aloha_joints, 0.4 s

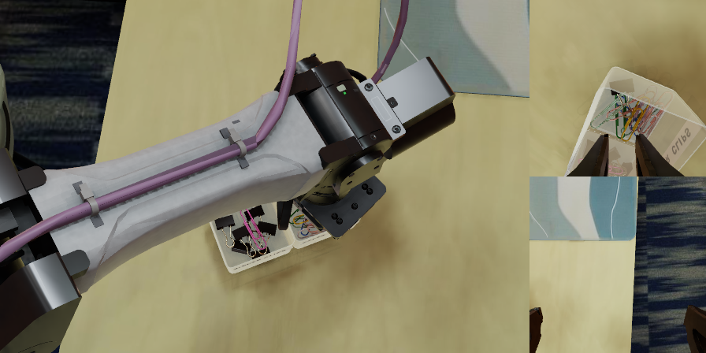R joints -14 75 91 -78 -6 -12, 279 -358 305, 48 -1 -88, 0 -100 1, 90. L joints -56 127 104 -64 -3 -14, 253 -52 61, 8 -1 -100, -67 -74 -5, 17. Camera 60 -12 789, 27 2 -96, 6 -100 0
[-0.984, 2.223, 1.820, -1.117, -0.061, -0.244, 0.19, -0.237, 1.309, 1.596, -1.367, -0.108, -0.210, 1.00]

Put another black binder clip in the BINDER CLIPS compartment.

[-0.982, 2.274, 1.781, -1.054, -0.041, -0.244, 0.18, -0.237, 1.309, 1.596, -1.367, -0.108, -0.210, 1.00]
